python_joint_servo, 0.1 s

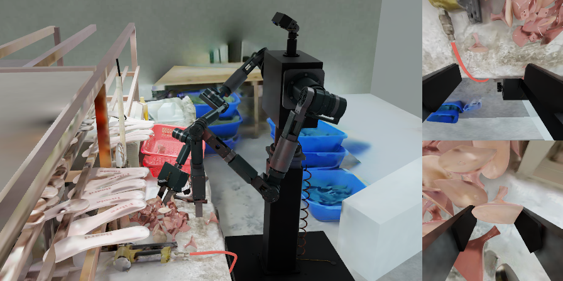R joints -40 113 30 -35 20 52 32, 555 137 20, 46 29 -84, 45 -89 -6, 48. L joints -108 -88 103 -115 -8 133 -17, 421 416 134, -1 1 -100, -1 -100 -1, 80. Camera 516 1775 882, -10 -93 -34, -99 10 0
right.servo_j([-0.692, 1.969, 0.526, -0.619, 0.343, 0.903, 0.558])
right.gripper.move(0.048)
left.servo_j([-1.886, -1.535, 1.805, -2.012, -0.136, 2.317, -0.292])
left.gripper.move(0.080)

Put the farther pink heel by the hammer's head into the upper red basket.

right.gripper.move(0.042)
